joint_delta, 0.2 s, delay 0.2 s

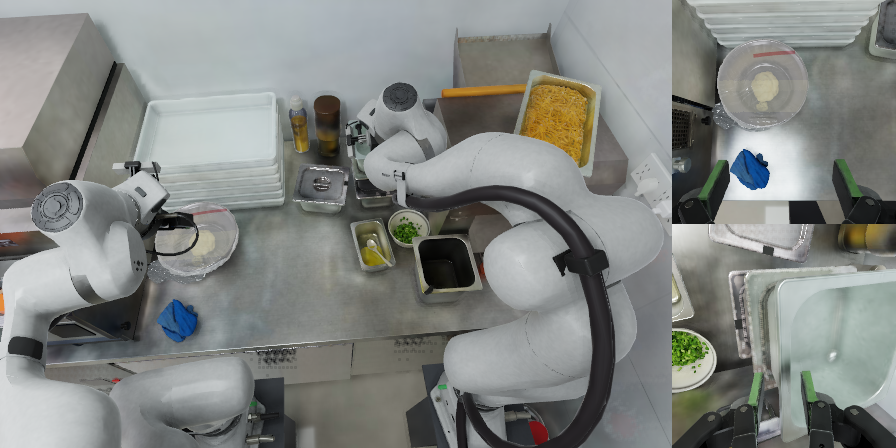R joints -8 0 25 -125 -17 145 -62, 602 -162 286, 38 -6 -92, 92 5 38, 37. L joints 6 -62 7 -160 2 126 11, 345 376 395, 47 1 -89, 0 -100 -1, 91. Camera -123 23 1099, 53 -3 -85, -8 -100 -2

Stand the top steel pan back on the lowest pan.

R499535499514477515527499
